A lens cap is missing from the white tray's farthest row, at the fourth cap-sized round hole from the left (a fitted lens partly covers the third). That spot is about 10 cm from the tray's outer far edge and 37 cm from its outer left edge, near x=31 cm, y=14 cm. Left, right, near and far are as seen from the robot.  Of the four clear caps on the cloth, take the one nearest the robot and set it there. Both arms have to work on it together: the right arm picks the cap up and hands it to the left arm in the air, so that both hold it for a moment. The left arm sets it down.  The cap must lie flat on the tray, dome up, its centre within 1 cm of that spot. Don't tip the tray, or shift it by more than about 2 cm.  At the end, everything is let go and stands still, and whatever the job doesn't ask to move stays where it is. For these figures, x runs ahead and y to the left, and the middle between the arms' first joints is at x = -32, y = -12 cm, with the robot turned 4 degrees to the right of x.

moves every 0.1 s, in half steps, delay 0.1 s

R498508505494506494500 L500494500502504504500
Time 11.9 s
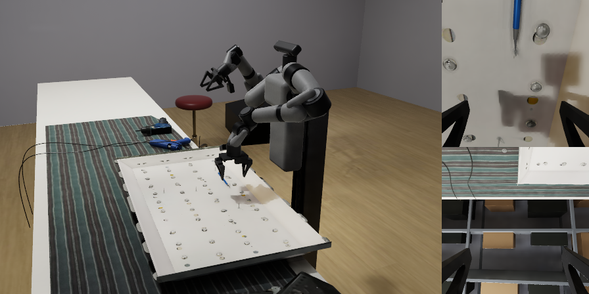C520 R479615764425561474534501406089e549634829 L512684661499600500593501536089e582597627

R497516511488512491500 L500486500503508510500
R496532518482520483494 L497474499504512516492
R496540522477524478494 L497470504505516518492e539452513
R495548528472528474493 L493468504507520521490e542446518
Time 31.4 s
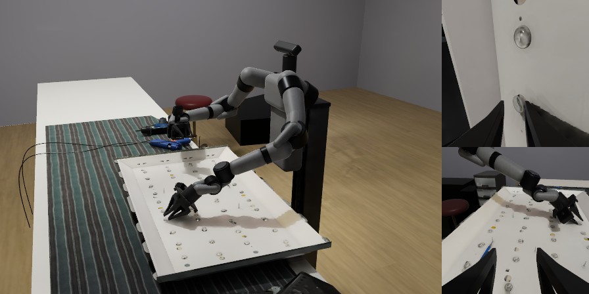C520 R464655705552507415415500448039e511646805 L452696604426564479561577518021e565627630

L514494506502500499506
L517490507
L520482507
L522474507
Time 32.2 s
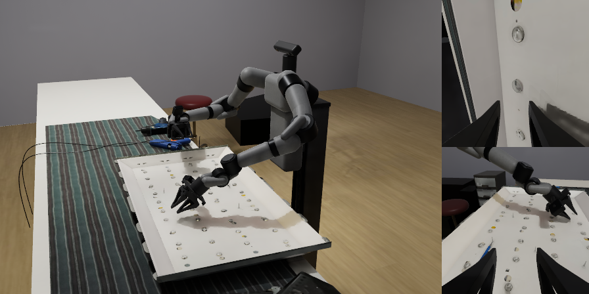C520 R464655705552507415415500448039e511646805 L459689607427565480562576519028e573620627

L525466505
L520472503
L511484503
L504492503
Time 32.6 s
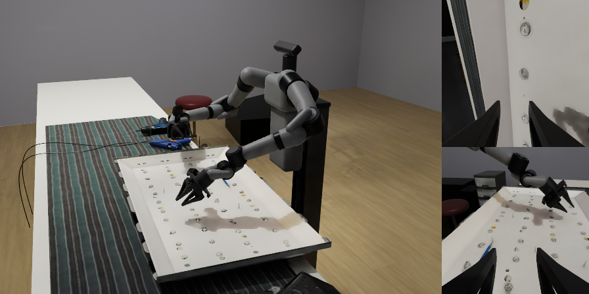C520 R464655705552507415415500448039e511646805 L463683607427565480562576518028e577614626

L502498504
L502498504
L502498504
L500498504
L500498504
L502498504
L502498504
L502500504
L500498504
L500498504
L502498504
L502498504
L500498504
L500498504
L502498504
L502498504
L500498504
L500498504
L500498504
L502498504
L500498504
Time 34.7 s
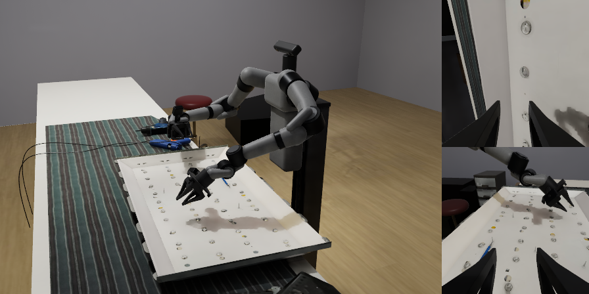C520 R464655705552507415415500448039e511646805 L463683607427565480562576519028e577613625

done
